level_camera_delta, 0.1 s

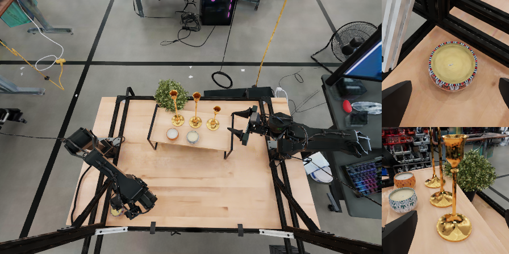R 186 676 337, -89 23 38, 40 1 92, 79. L -328 866 -5, -55 74 -39, -59 -1 81, 79. Camera 928, 0 91 42, 100 0 0

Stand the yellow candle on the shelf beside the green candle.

R500500500500500500501 L499503499498503501501
